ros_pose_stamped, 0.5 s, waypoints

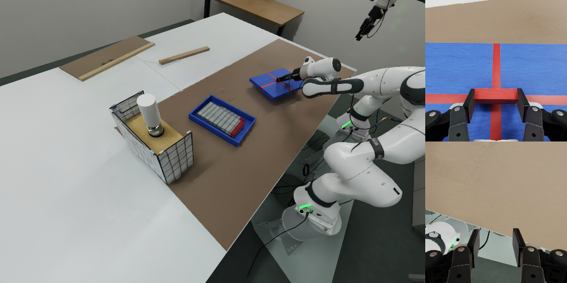R 311 -571 328, 0 0 -100, 34 -94 0, 40. L 535 -119 97, 69 -22 -69, -28 -96 2, 57. Camera 264 981 717, 32 -49 -81, -74 -66 11
right_pose: {position: {x: 0.3110, y: -0.5708, z: 0.3275}, orientation: {x: -0.985, y: -0.174, z: -0.001, w: 0.000}}
right_gripper: {position: 0.0401}
left_pose: {position: {x: 0.5349, y: -0.1192, z: 0.0971}, orientation: {x: 0.910, y: -0.125, z: 0.390, w: 0.065}}
left_gripper: {position: 0.0566}

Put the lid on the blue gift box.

right_pose: {position: {x: 0.3109, y: -0.5708, z: 0.3276}, orientation: {x: -0.985, y: -0.174, z: -0.001, w: 0.000}}
left_pose: {position: {x: 0.5672, y: 0.0372, z: 0.1214}, orientation: {x: 0.893, y: 0.151, z: 0.418, w: -0.071}}
left_gripper: {position: 0.0171}
